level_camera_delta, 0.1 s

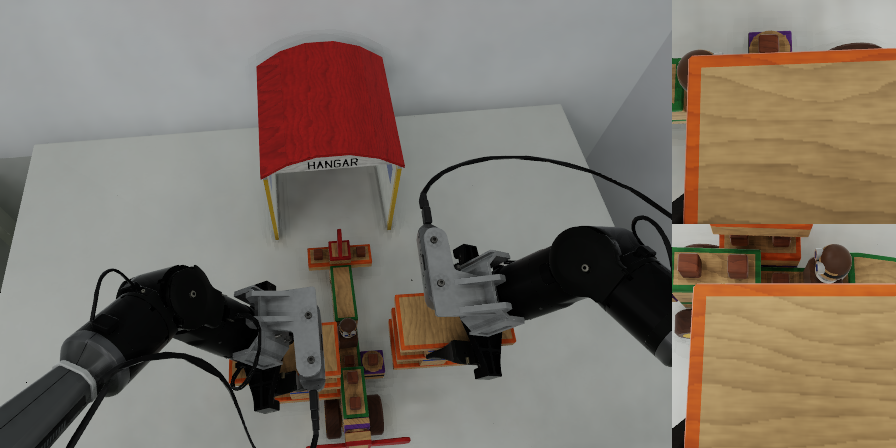R 119 597 211, -49 87 3, -6 -6 100, 63. L -45 635 184, 50 87 1, 9 -3 -100, 63. Camera 772, 0 86 51, 100 0 0

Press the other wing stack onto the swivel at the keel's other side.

R491513487488498502460 L500500500500500500460
